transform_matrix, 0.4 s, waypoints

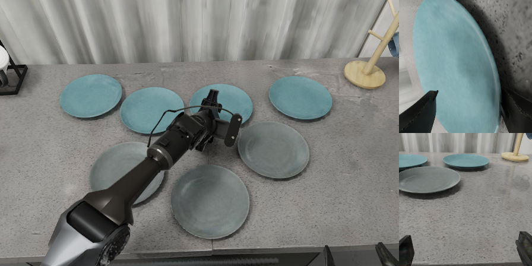R 179 -305 75, 98 -4 -19, -4 -100 4, 98. L 558 -59 36, 72 -31 -62, -57 25 -79, 51. Camera 13 -5 657, 62 -2 -78, -3 -100 0
right matrix: 0.188 -0.037 0.982 0.179 0.036 -0.998 -0.045 -0.305 0.982 0.044 -0.186 0.075; gripper: 0.098
left matrix: -0.400 -0.566 0.720 0.558 -0.916 0.249 -0.313 -0.059 -0.002 -0.785 -0.619 0.036; gripper: 0.051

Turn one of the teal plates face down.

left matrix: -0.403 -0.600 0.691 0.555 -0.915 0.265 -0.304 -0.059 -0.001 -0.755 -0.656 0.053; gripper: 0.000
